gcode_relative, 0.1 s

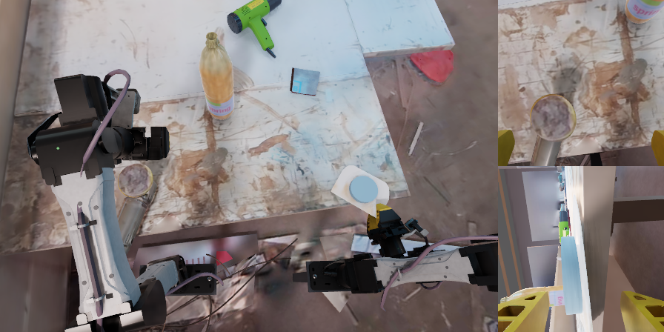R 177 -346 4, 98 17 -11, -11 0 -99, 48. L 273 273 301, 47 0 -88, -2 -100 -1, 94. Camera -5 49 868, 36 -2 -93, -2 -100 1

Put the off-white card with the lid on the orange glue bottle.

T1 G91 G1 X0.0 Y0.0 Z0.0 A0.4 B0.1 C0.1 S46.5
